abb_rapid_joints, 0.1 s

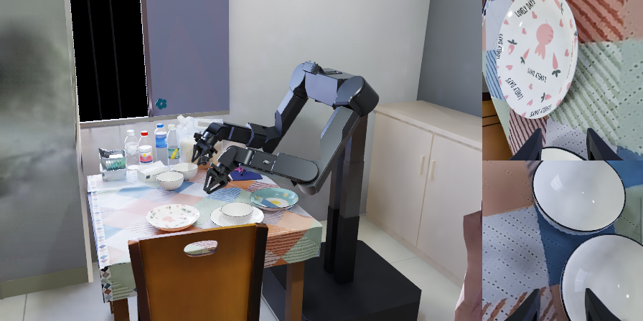R joints -23 21 9 -90 -21 23 64, 530 -221 100, 65 23 -73, 50 -85 17, 33. L joints 43 -16 -57 81 2 3 -75, 564 94 97, 70 18 -69, -49 -57 -66, 32. Camera 974 1634 796, -31 -89 -34, -94 33 0
T_ROB_R: MoveAbsJ [-22.5,21.1,8.9,-90.0,-21.4,23.0,64.2], vmax, fine, tool0;
T_ROB_R: g_MoveTo 32.9;
T_ROB_L: MoveAbsJ [43.1,-15.8,-57.2,81.4,1.5,2.8,-75.5], vmax, fine, tool0;
T_ROB_L: g_MoveTo 31.8;

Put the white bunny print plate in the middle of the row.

T_ROB_R: g_MoveTo 33.0;
T_ROB_L: MoveAbsJ [46.7,-9.9,-62.4,70.7,-3.6,1.5,-74.6], vmax, fine, tool0;
T_ROB_L: g_MoveTo 32.9;
